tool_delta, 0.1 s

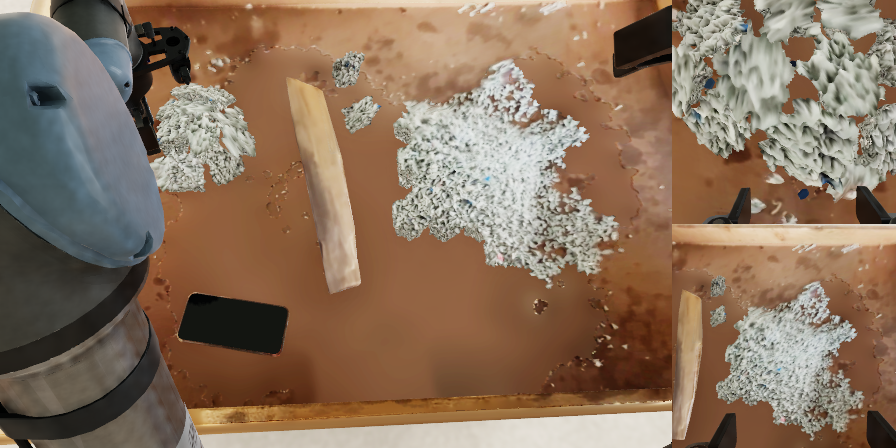R 292 334 333, -3 87 49, 100 -1 8, 88. L -275 711 528, -1 100 0, 37 0 -93, 73. Camera 767, 3 89 46, 100 -3 0

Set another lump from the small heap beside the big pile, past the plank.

L512501527500500500499
